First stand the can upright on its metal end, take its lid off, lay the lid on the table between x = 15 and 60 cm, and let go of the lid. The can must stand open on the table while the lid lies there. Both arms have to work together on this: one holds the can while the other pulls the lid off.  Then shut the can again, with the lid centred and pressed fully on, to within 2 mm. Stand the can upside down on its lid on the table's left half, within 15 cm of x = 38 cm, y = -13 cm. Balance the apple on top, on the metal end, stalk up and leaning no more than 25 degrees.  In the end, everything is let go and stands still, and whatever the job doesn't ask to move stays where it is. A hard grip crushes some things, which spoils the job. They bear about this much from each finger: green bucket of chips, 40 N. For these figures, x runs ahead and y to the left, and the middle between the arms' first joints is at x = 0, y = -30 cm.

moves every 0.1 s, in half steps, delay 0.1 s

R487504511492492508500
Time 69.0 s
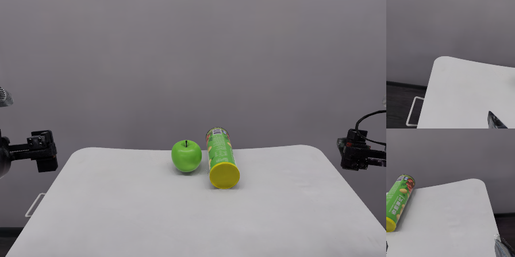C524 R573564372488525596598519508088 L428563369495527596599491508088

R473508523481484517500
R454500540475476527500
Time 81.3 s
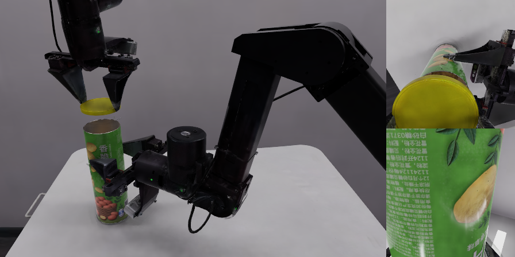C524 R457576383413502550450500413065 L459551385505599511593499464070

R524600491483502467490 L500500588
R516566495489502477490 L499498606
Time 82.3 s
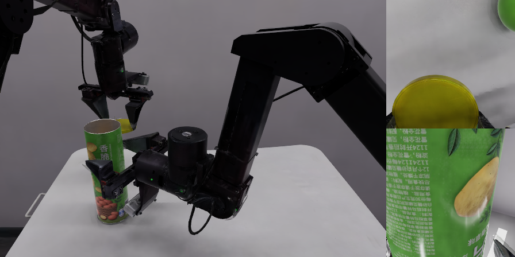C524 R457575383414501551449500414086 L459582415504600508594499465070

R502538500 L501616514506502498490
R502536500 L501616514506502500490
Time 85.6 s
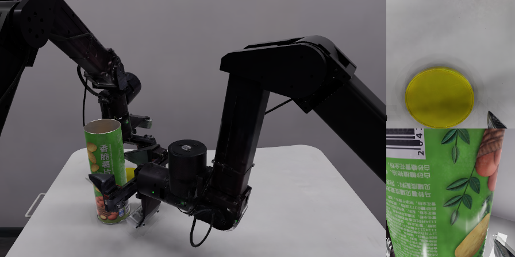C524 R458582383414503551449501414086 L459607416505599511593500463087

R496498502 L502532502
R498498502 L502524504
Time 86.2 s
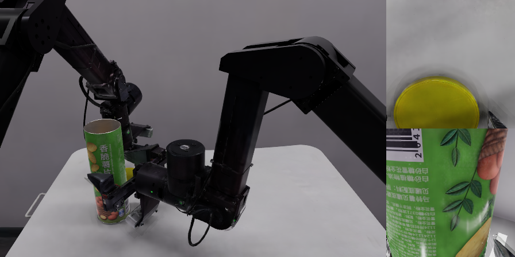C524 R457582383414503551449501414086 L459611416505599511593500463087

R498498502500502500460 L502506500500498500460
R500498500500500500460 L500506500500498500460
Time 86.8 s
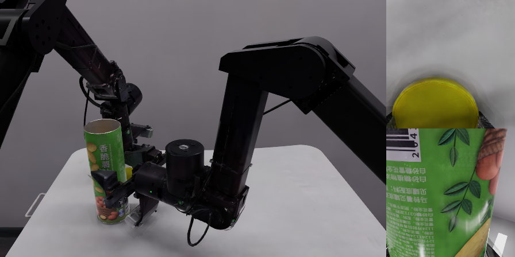C524 R457582383414503551449501414065 L459611416505599511593500463070

L500450500
L500408498
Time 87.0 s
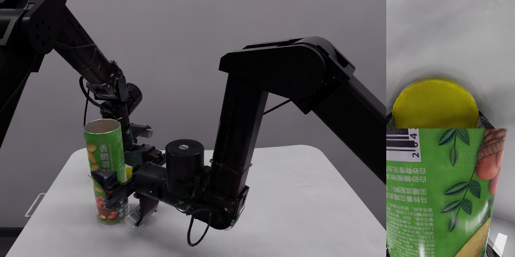C524 R457582383414503551449501414065 L459610416505599510593499463070

L500378502
L500370498
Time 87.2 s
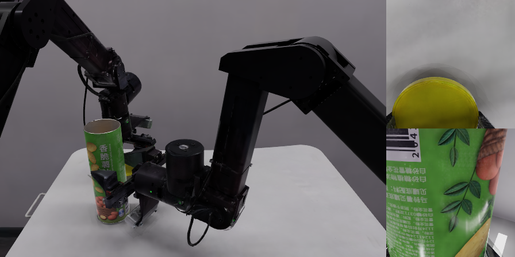C524 R457582383414503551449501414065 L459601417505599511593500463070

L498376492
L499378488
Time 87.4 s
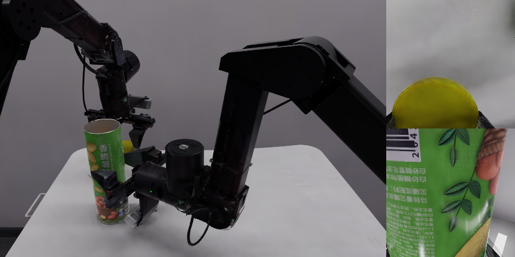C524 R457582383414503551449501414065 L459590418505599512593500464070

L499376486
L497378476
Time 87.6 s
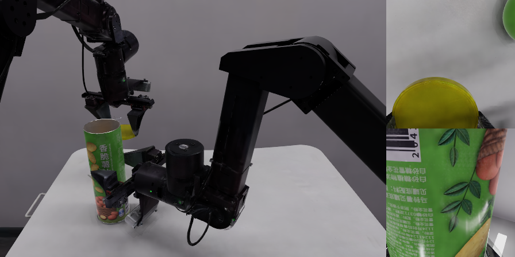C524 R457582383414503551449501414065 L459578418505599512593500464070

L498380464
L497400436
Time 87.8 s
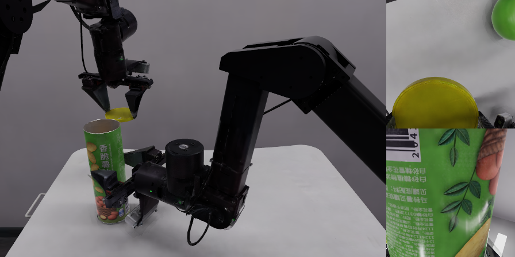C524 R457582383414503551449501414065 L459565416505599512593499463070

L494420410
L493458392
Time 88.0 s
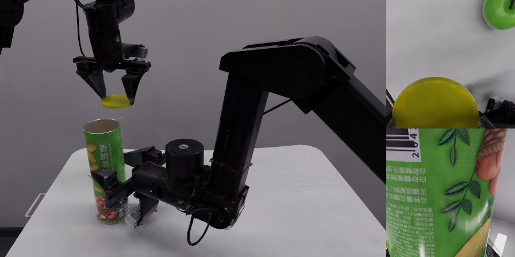C524 R457582383414503551449501414065 L459557408505599511593499463070

L493488386
L496500404
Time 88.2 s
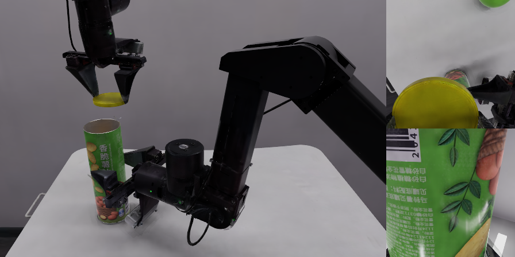C524 R457582383414503551449501414065 L459555399505599510593499463070

L499500424
L498498450
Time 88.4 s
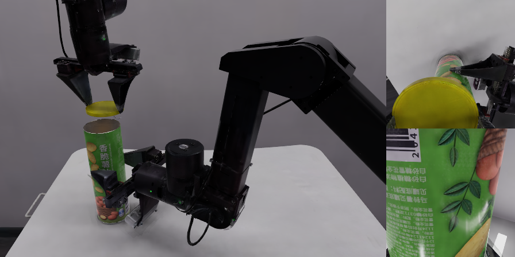C524 R457582383414503551449501414065 L458556388505599510593499463070

L500498466
L499496484
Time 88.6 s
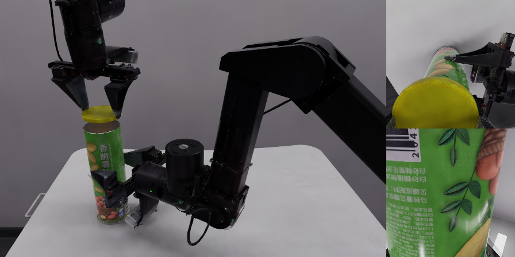C524 R457582383414503551449501414065 L458556385505599510593499463070

L500494494
L500494498
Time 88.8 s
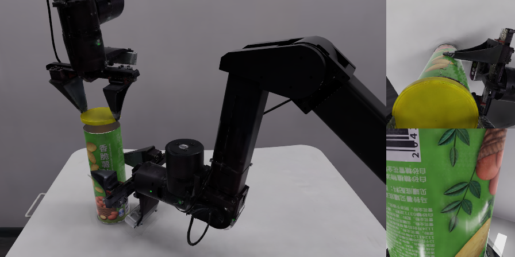C524 R457582383414503551449501414065 L458556384505599511593499463070

L498494498
L498494498
L498494498
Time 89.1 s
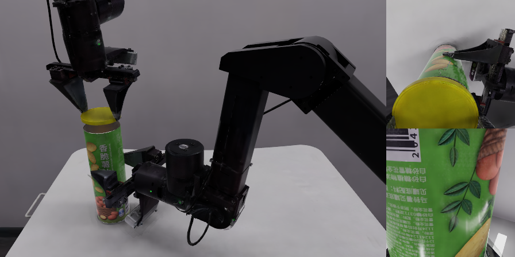C524 R457582383414503551449501414065 L458556384505599511593499463070

L498496498
hold
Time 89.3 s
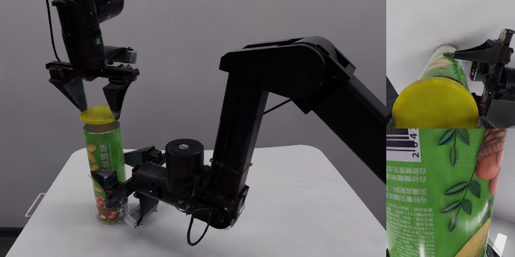C524 R457582383414503551449501414065 L458556384505599511593500463070

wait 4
L500508500
L500514502
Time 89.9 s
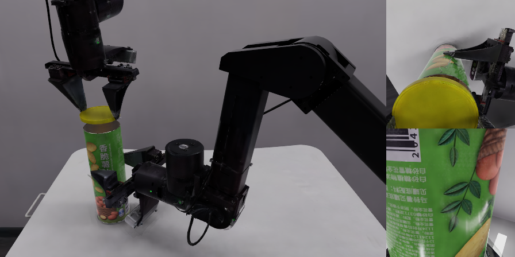C524 R457582383414503551449501414065 L458556383505599511593500463070

L500520502
L502520504
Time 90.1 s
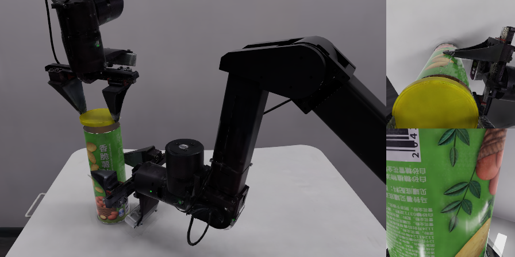C524 R457582383414503551449501414065 L458558383505599511593500463070

L502520502
L500520504
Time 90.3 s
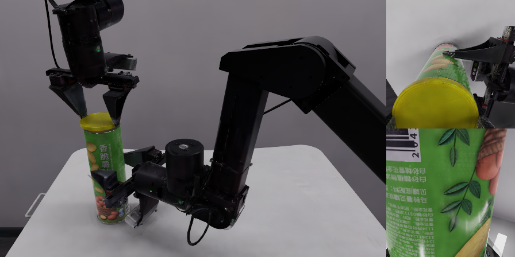C524 R457582383414504551449501414065 L458560383505599511593499463070

L498520502
L498526498
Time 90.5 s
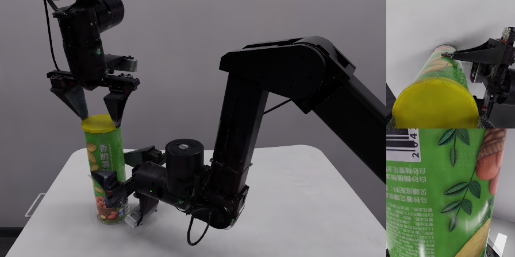C524 R457582384414503551449501414065 L458560383506599512593499463070

L496530498
L496536496
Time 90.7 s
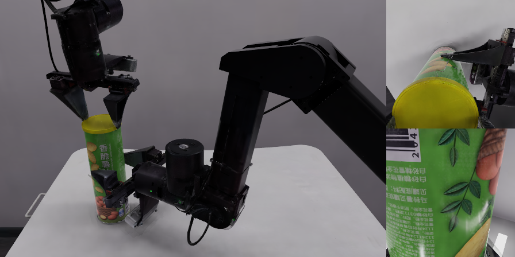C524 R457582384414504551449500414065 L459560383507599514593499463070

L494542494494500504490
L494546492494500506490
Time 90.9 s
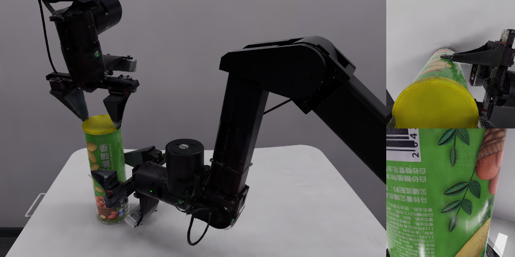C524 R457582384414504551449500414065 L459561383507599515593499463070

L492548490492500506490
L490550490492500506490
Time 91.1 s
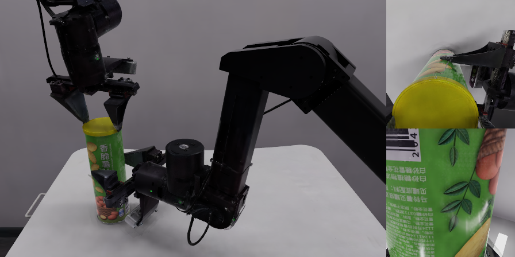C524 R457582384414503551449500414065 L459561383508598517593499463070

L491552488492500506490
L500500500500500500490
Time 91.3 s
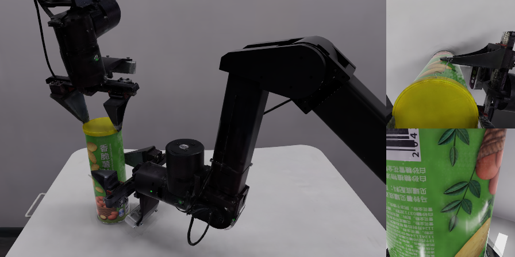C524 R457582384414504551449500414065 L459561383508598518593499463070

L500500500500500500490
L498512496
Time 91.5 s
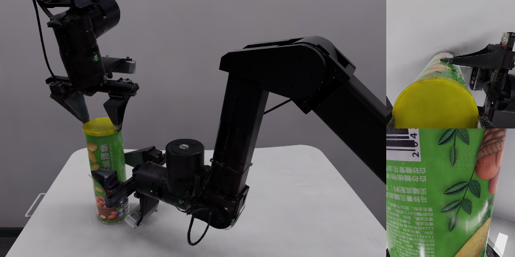C524 R457582384414503551449500414065 L459561383508598518593499463070

L498512496
L498512498
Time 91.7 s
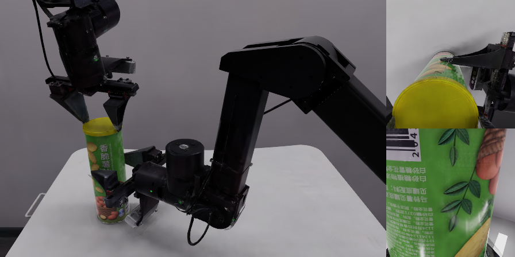C524 R457582384414503551449500414065 L459561383508598518593499463070

L500512498
L500512498496500502518
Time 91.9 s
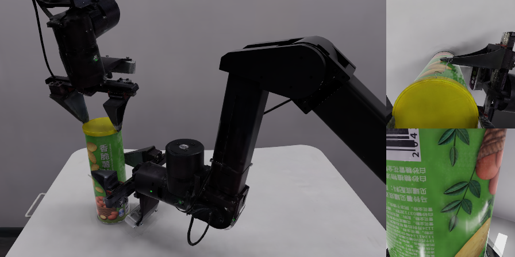C524 R457582384414503551449500414065 L459561383508598518593499463070

L498512498496500502518
L498512498498500502514
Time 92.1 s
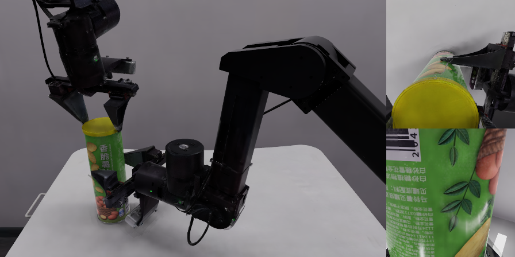C524 R457582384414503551449502414065 L459563382508598516593499463085

hold
hold
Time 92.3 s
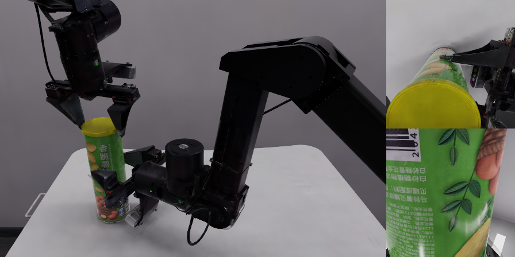C524 R457582384414503551449502414065 L458564382507598516593499464086

L502496502
hold
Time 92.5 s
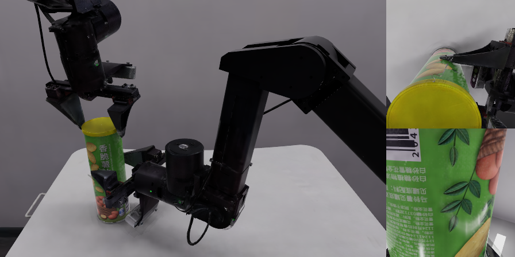C524 R457582384414503551449502414065 L458563382507598516593499464086

L502468502
L502438504
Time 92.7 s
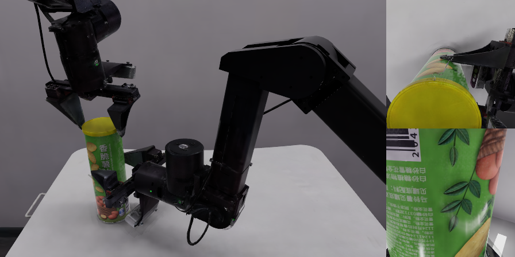C524 R457582384414504551449502414065 L458562383507598517593499464086

L528440535502502498500
L555458565504506498500
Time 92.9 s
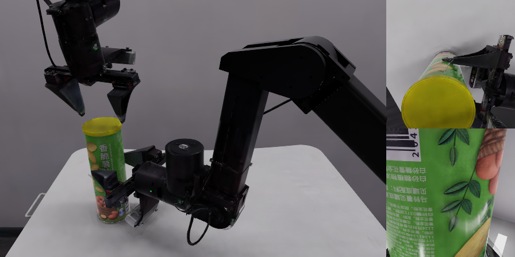C524 R457582384414504552448501414065 L460555385508598519593499463086

R500482498519500489490 L576484585506506496500
R500462498539500478490 L580492592508506496500
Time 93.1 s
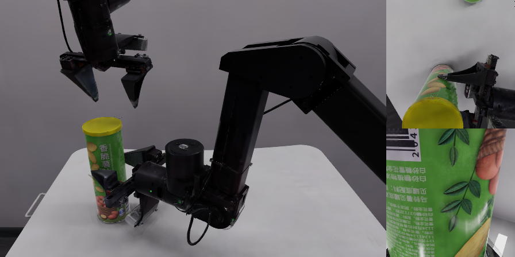C524 R457582384414504551449504414065 L468552395510597522592499461086

R500458500566500463490 L580500594508506496500
R498460500582500454490 L580504596510506496500
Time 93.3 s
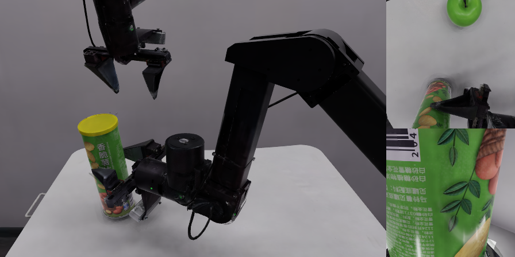C524 R457577384414504552451524417065 L476551405512596525591499459086

R500480500588500448490 L574530587510506496500
R500488502590500446490 L568556581510506496500
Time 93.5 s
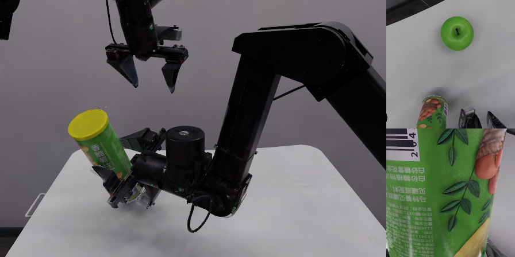C524 R457576384415504552455546423065 L482553412514595527590499457086

R500494502592500446490 L553588562508506496500
R500492502592500446490 L540606548510506494500
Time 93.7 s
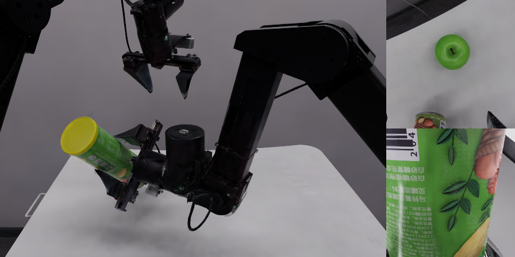C524 R457576384415504552470577444065 L489562420515594529589500455086

R500490502594498446490 L529600531510506496500
R500490502594498446490 L525588525510504496500
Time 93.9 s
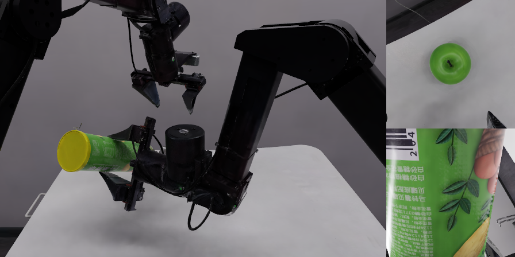C524 R457576384415504552485594468065 L490573422516594531589500454086

R500490504594500446490 L519558519508504496500
R500490502594500446490 L513538515506502496500
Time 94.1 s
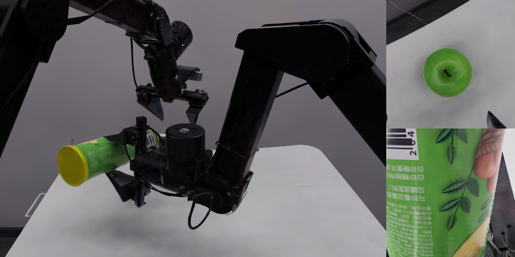C524 R457576384415504553502600496065 L492580423517593532589500453086

R500490502594498446490 L508516510
R498490502594498448490 L504506506
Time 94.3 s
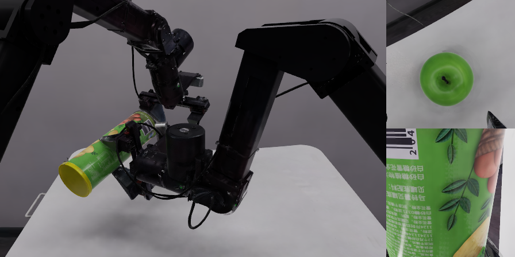C524 R457575384415503552519595524065 L493582424518592534588500453086

R500492502592500448490 L502504502
R500492502592500448490
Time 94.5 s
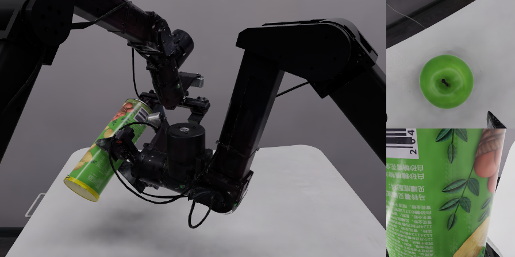C524 R458575384415503552530585543065 L493582424518592534588500453086

R498502502594498446490 L502504500
R498514502594498446490
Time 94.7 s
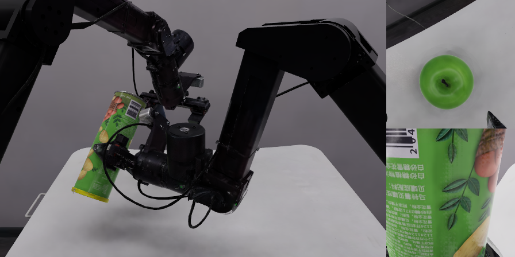C524 R457575384415503552544557569065 L493582424518592534588500453086

R498528502582500454490
R500534502572500461490
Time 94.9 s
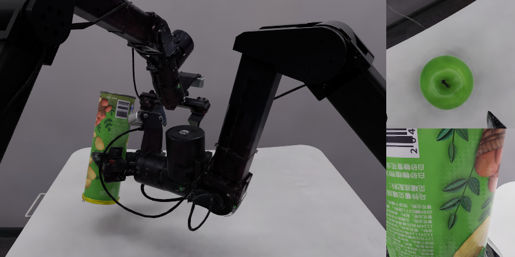C524 R457577384415503552549536579065 L493582424518592534588500453086

R500526500551498474490
R500516502537498484490
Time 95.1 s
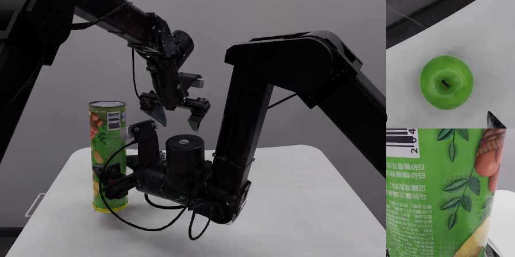C524 R458583384414504552552510585065 L493582424518592534588500453086

R498502502522500495490
R498496502512500501490
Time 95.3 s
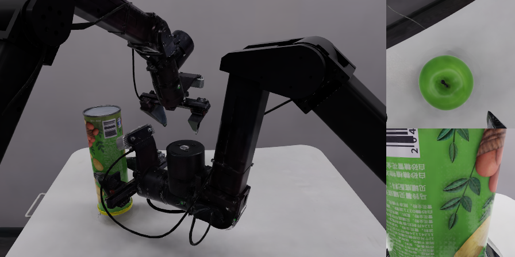C524 R457584384414503551551503586065 L493582424518592534588500453086

R498492502506500502490
R498492500
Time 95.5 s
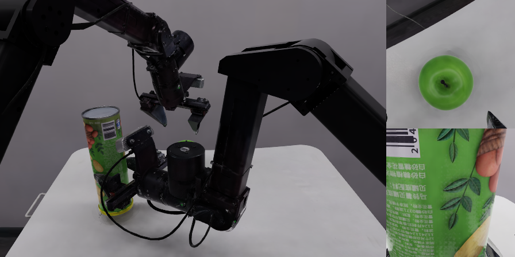C524 R457584384414503551551501586065 L493582424518592534588500453086

R498492500
R498494500
